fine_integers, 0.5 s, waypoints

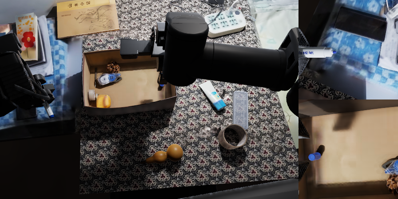R 477 11 132, 4 7 -100, 100 -4 3, 34. L 389 363 187, 15 19 -97, 41 -91 -12, 15. Camera 156 72 842, 31 -2 -95, -7 -100 0
47660,1130,13232,-22479,-21564,-1127,3409,38913,36298,18737,-29054,-6053,-2784,1521

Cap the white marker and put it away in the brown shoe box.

48525,356,9374,-22554,-22753,-124,4354,38911,36298,18733,-29059,-6044,-2792,0
